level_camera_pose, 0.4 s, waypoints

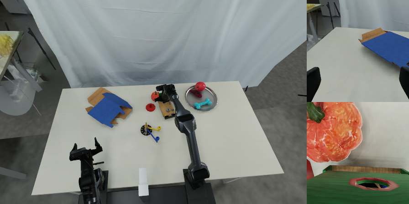R 108 1021 692, -7 97 21, 95 1 30, 0. L -353 884 310, -33 25 91, 94 2 33, 100. Camera 1054, 2 83 56, 100 -3 0
R527755423493597521595501530000 L412721328467525591594502533100

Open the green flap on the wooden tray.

R527753422493597522595500530000
